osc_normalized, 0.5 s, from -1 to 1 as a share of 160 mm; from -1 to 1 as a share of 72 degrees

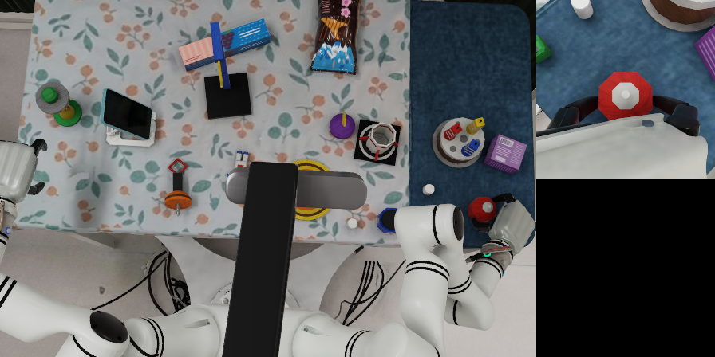R 306 -484 23, 35 36 -87, 72 -69 0, 51, tips -3 67 131, -2 138 138, -12 91 82, -30 90 78, -49 95 76. L 324 443 185, 23 -29 -93, 96 -6 26, 63, tips 16 56 135, 17 137 142, 22 87 83, 39 88 76, 57 95 71. Camera 70 -19 1449, 20 1 -98, 5 -100 0

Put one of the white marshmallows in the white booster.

[-0.069, -0.044, 0.194, -0.025, 0.012, -0.007, -0.55, 0.005, -0.070, 0.001, 0.000, 0.056, 0.003, 0.000, 0.000, 0.000, 0.000, 0.000, 0.000, 0.000, 0.000, 0.000, 0.000, 0.000, 0.000, 0.000, 0.000, 0.000, -0.29, 0.000, 0.000, 0.000, 0.000, 0.000, 0.000, 0.000, 0.000, 0.000, 0.000, 0.000, 0.000, 0.000, 0.000, 0.000]
